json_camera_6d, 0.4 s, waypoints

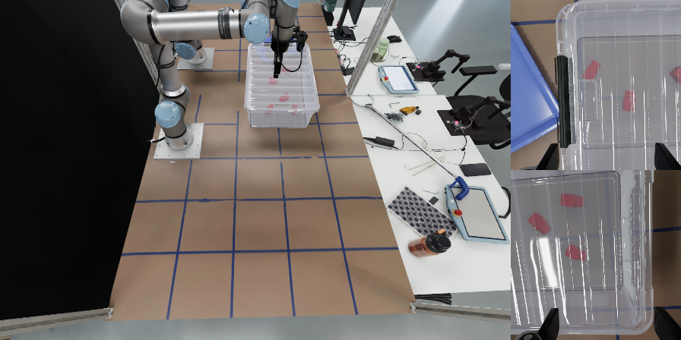R 94 -452 987, -4 40 91, -8 91 -40, 83. L 124 -844 1200, 11 53 84, -5 85 -53, 83. Camera 995, 0 -49 -87
{"right": {"position": [0.094, -0.452, 0.987], "rotation": [0.996, 0.088, 0.002, -0.080, 0.911, -0.404], "gripper": 0.083}, "left": {"position": [0.124, -0.844, 1.200], "rotation": [0.992, -0.019, -0.124, -0.050, 0.847, -0.529], "gripper": 0.083}}

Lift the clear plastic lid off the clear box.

{"right": {"position": [0.123, -0.325, 0.999], "rotation": [0.999, 0.039, 0.016, -0.042, 0.979, 0.202], "gripper": 0.050}, "left": {"position": [0.051, -0.860, 1.282], "rotation": [0.999, 0.009, -0.034, -0.027, 0.793, -0.608], "gripper": 0.040}}
